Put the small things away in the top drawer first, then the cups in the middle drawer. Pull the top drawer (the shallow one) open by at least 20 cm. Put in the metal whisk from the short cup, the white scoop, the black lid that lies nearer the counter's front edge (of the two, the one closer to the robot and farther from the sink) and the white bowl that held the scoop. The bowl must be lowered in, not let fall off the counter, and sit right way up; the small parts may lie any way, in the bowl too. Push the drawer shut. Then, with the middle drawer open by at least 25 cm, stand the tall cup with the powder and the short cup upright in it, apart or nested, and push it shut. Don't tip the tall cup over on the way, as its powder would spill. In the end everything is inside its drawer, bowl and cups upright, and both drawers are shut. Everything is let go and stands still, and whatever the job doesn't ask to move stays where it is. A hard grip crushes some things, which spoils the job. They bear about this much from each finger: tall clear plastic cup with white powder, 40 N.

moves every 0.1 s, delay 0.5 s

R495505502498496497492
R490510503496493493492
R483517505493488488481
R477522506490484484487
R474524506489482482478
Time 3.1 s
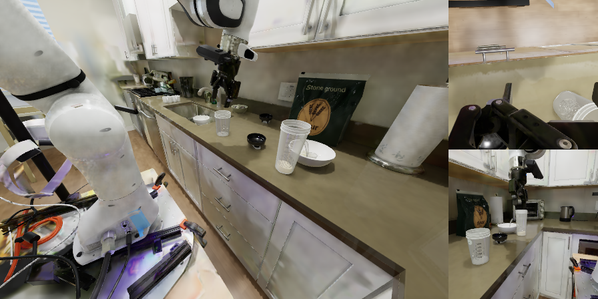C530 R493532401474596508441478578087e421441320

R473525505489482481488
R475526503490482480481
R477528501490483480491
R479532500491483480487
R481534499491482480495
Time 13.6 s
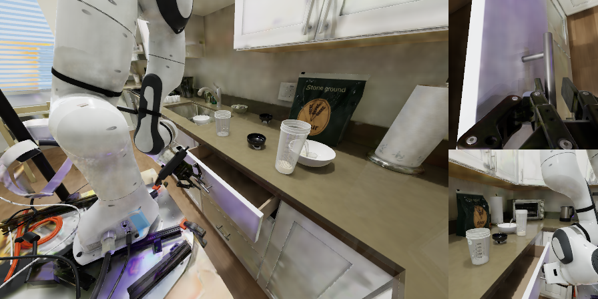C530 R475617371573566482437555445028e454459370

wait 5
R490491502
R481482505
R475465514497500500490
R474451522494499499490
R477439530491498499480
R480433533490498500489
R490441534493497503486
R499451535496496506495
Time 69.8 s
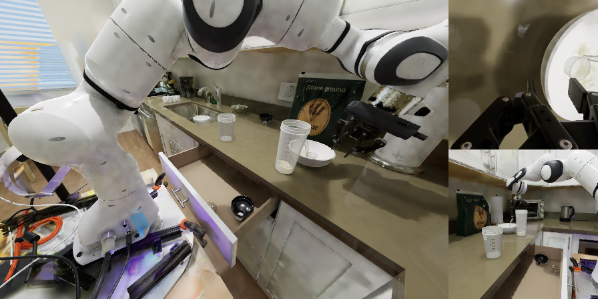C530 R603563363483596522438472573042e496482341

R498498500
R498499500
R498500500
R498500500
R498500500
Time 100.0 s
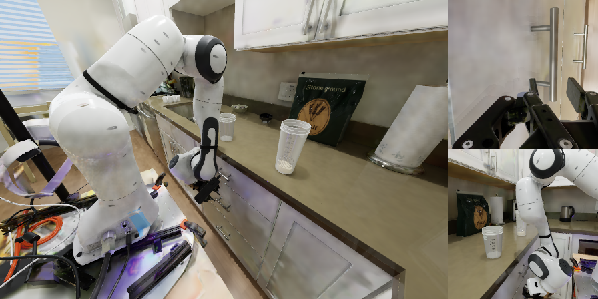C530 R490660393550584519434551445039e476491383

R494506489501503500500
R492505491501504501500
R490503492501504502500
R490502493501504502500
R489501493501504502500
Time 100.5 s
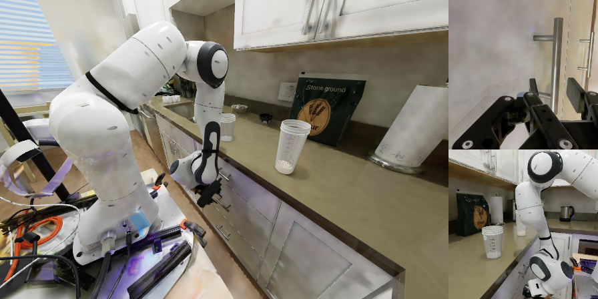C530 R493662391553582521438554443039e477494384

R489501492501504502500
R489501492501503502500
R491500494
R494499497
R497498501
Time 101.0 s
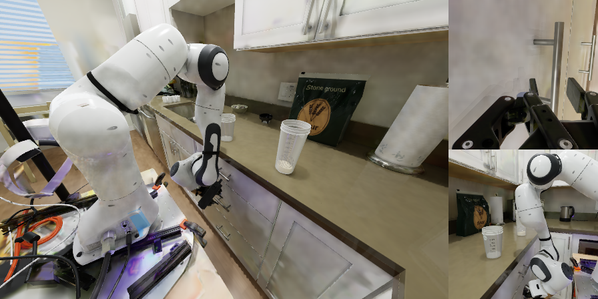C530 R494663391554582521439555443039e478496384

R499498502
R500498502
R500498502
R501498501
R501498500
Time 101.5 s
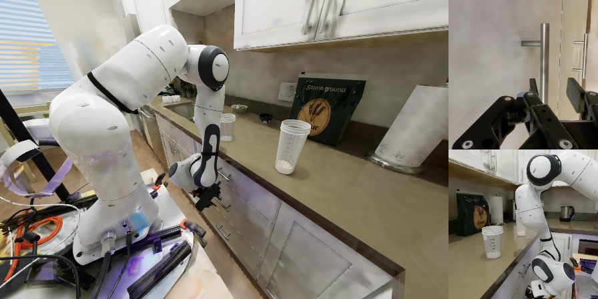C530 R491664388552583520436553445039e478496384

R501498500
hold
hold
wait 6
R505508501
R510516502
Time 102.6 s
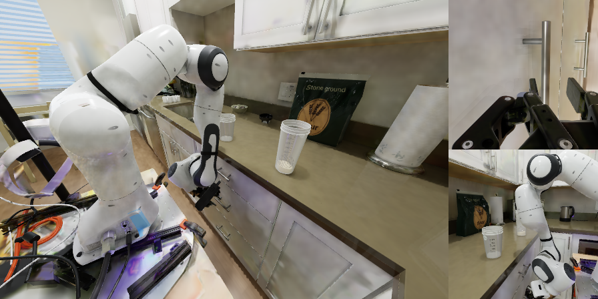C530 R491664389553583520437554445039e477496385

R513522503
R516528503
R515532502
R515534501
R510529500
R506523499e504521504
R503518498498498502461e502516503
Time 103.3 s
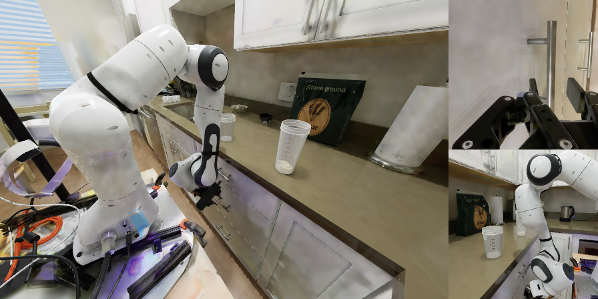C530 R493664390553582521437555446039e478497384

R502514498498498502461
R501512498498498502464
R501512498498498502474
R503510500499497501484
R504506502500498500488e499505502
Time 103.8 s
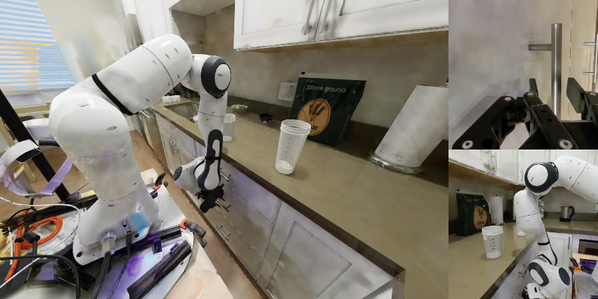C530 R497670391555581520436556447037e480502385

R504506502500498500488
R504506502500499500488
R504506502
R504506502
R504506502
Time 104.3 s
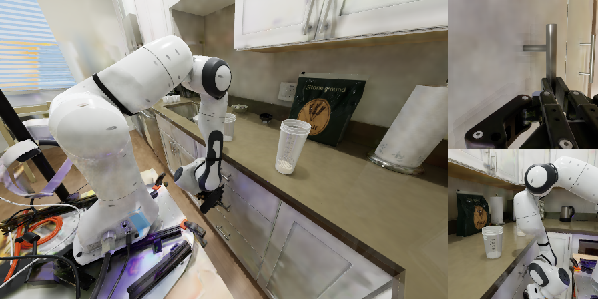C530 R496671390553582520436555446012e480503385

R504506502
R497506496
R490506490500499501490
R478506480498500503490
R467506470496500505490
R455506461494500507490
R447506454493501509490
R446506453493501510490
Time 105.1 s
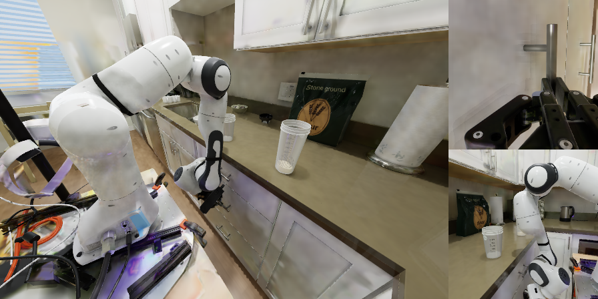C530 R496671390553582520436554445012e479503385

R448506454493502510490
R452506458494502509490
R461506466495502508490
R475506477496502506490
R486506487497502505490
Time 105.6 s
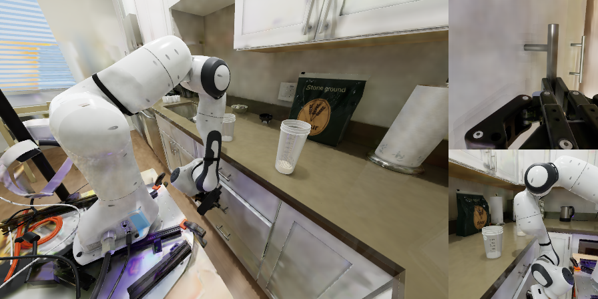C530 R491671386551584519437552443011e479503386

R495506494498502504490
R498506497498502503490
R500506499499502503490
R503506501499502502490
R505506503
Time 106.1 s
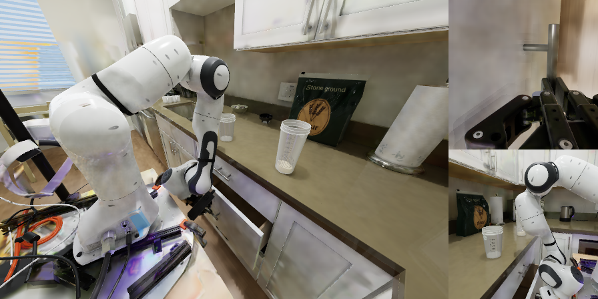C530 R481671378546587515434545440011e478503386

R507506504
R507506504499502501517
R506506503499502501517
R505506502499502501517
R502505499499501501508
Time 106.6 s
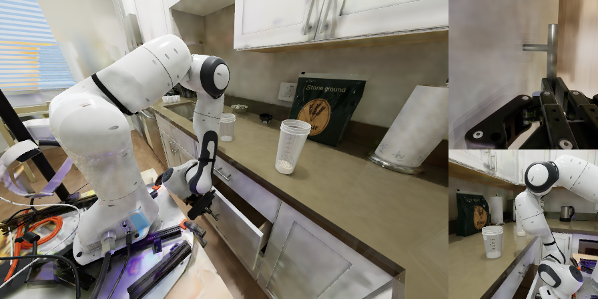C530 R481671377545588514433543440011e478502386

R499503497
R498502497
R498501497
R499500498
hold
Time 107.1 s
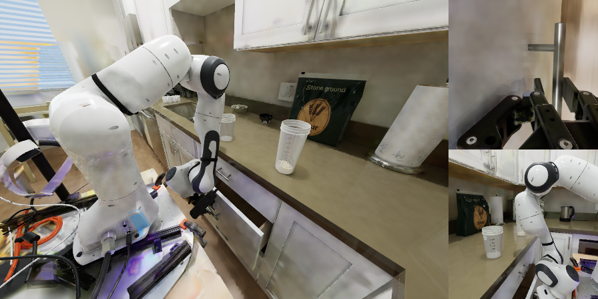C530 R483672379544589514432543441028e478503386

hold
hold
hold
hold
hold
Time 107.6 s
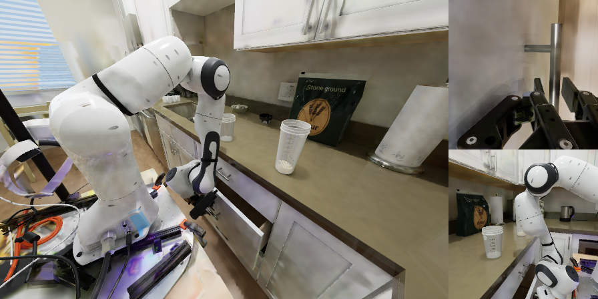C530 R483673378543589513431542441028e479503386

hold
hold
hold
hold
hold
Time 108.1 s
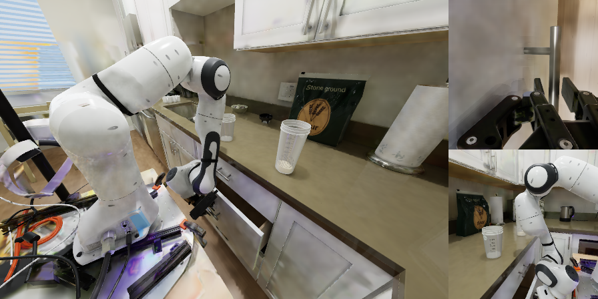C530 R483673378544589512431542440028e479503386

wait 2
R495487499
R489475498
R483457503499495501492
R480442509498491503492
R479427516498487504484
R479418521497485504490e466414474
R480416525498485503485e460414470
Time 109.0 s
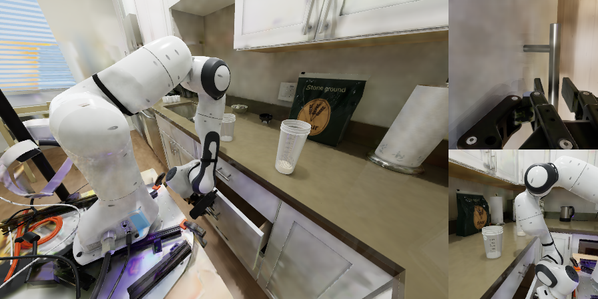C530 R482672378543589512431541441028e479502385

R481418527498487501493
R487429531500494498492
R492441536502500494500
R496456541503506491500
R499467544504510489500
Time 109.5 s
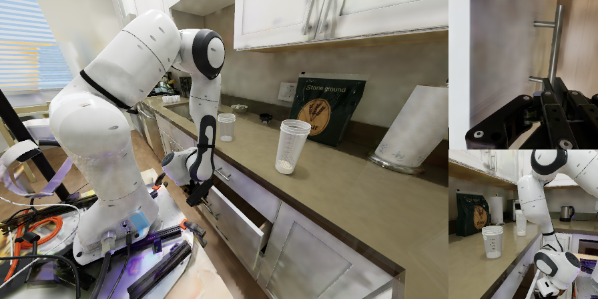C530 R474656383536592513436535431009e473486382

R500478535504509490500
R503483534504510490500
R507486533504511489500
R510496530503509491500
R511504526503506492500e499511513
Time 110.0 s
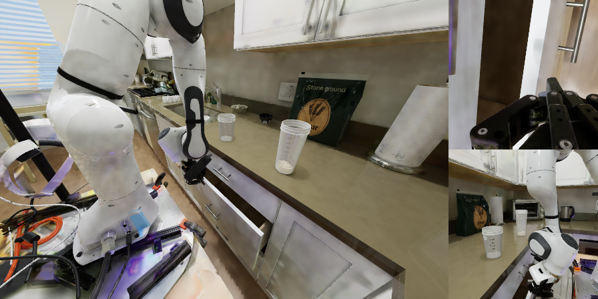C530 R472634396538591513438536430000e460466375

R511516519502503495500
R512526512500502496500
R509530507
R507531505
R499524500
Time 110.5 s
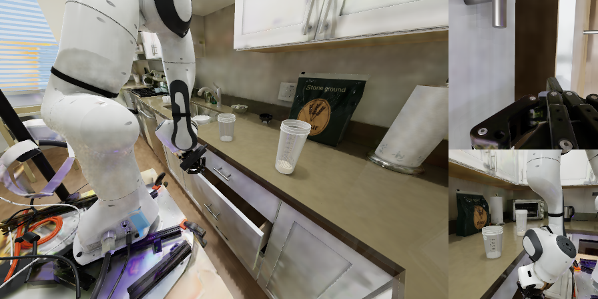C530 R472629409549587511433545441000e452464377

R493516496
R489509492
R487505491503500499500
R480504484
R473504478
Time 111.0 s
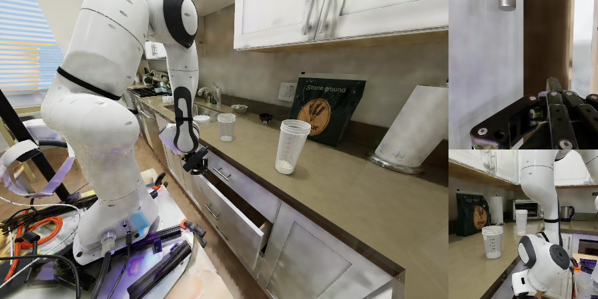C530 R475635412551585510433547442000e455469381

R472505473499502503500
R472505469496503506500
R475506465493506510500
R479506462490508513500
R484506460488508514500
